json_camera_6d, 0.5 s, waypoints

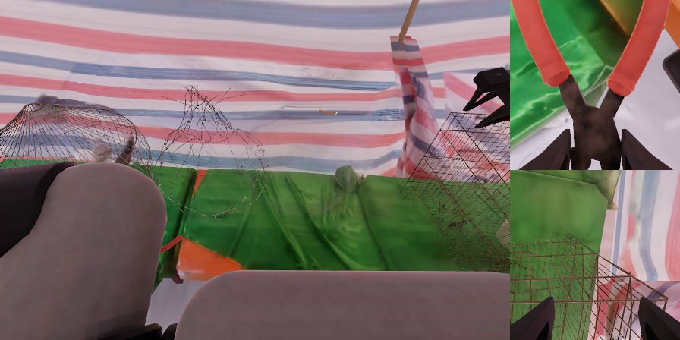R 544 -134 508, -20 47 86, -4 -88 47, 53. L -360 269 608, 21 43 88, 81 42 -40, 31. Base. Camera 735, 1 -69 -72
{"right": {"position": [0.544, -0.134, 0.508], "rotation": [-0.979, -0.056, -0.195, -0.043, -0.882, 0.469], "gripper": 0.053}, "left": {"position": [-0.360, 0.269, 0.608], "rotation": [0.543, -0.797, 0.264, 0.814, 0.421, -0.401], "gripper": 0.031}, "base": [0.000, 0.000, 0.000]}

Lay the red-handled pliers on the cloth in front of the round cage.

{"right": {"position": [0.544, -0.134, 0.508], "rotation": [-0.978, -0.059, -0.199, -0.044, -0.877, 0.478], "gripper": 0.053}, "left": {"position": [-0.411, 0.254, 0.641], "rotation": [0.413, -0.873, 0.259, 0.891, 0.329, -0.312], "gripper": 0.000}, "base": [0.000, 0.000, 0.000]}
